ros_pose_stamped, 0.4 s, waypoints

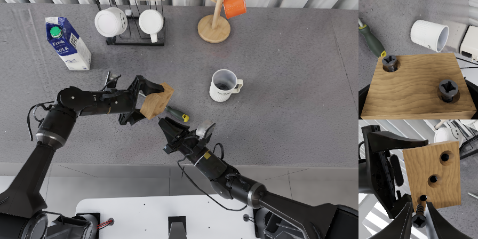R 268 21 170, 73 68 -4, 45 -52 -73, 14. L 334 64 178, 25 -79 -56, 43 -43 80, 88. Camera 66 1 789, 33 -2 -94, -3 -100 1
right_pose: {position: {x: 0.2678, y: 0.0211, z: 0.1699}, orientation: {x: -0.721, y: 0.023, z: -0.489, w: 0.490}}
right_gripper: {position: 0.0142}
left_pose: {position: {x: 0.3336, y: 0.0641, z: 0.1778}, orientation: {x: 0.845, y: 0.256, z: 0.005, w: 0.470}}
left_gripper: {position: 0.0881}

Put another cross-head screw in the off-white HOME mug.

right_pose: {position: {x: 0.2646, y: 0.0215, z: 0.1550}, orientation: {x: -0.737, y: 0.028, z: -0.478, w: 0.477}}
right_gripper: {position: 0.0101}
left_pose: {position: {x: 0.3413, y: 0.0707, z: 0.1759}, orientation: {x: 0.847, y: 0.257, z: 0.023, w: 0.465}}
left_gripper: {position: 0.0472}
